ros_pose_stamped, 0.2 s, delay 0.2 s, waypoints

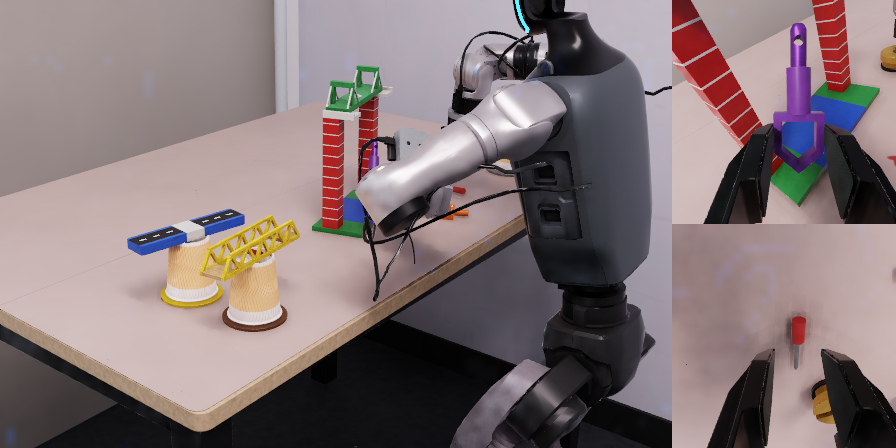R 266 -218 49, 6 -2 -100, 19 98 0, 30. L 276 34 90, 85 -49 -18, -52 -80 -30, 31. Camera -489 1169 564, 55 -75 -37, -80 -60 1
right_pose: {position: {x: 0.2657, y: -0.2179, z: 0.0486}, orientation: {x: 0.098, y: 0.995, z: -0.005, w: 0.032}}
right_gripper: {position: 0.0301}
left_pose: {position: {x: 0.2764, y: 0.0338, z: 0.0897}, orientation: {x: 0.702, y: -0.309, z: 0.638, w: 0.068}}
left_gripper: {position: 0.0312}

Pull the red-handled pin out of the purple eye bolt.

right_pose: {position: {x: 0.2654, y: -0.2191, z: 0.0495}, orientation: {x: 0.102, y: 0.994, z: -0.001, w: 0.030}}
right_gripper: {position: 0.0311}
left_pose: {position: {x: 0.2566, y: 0.0938, z: 0.0697}, orientation: {x: 0.790, y: -0.470, z: 0.386, w: 0.080}}
left_gripper: {position: 0.0200}
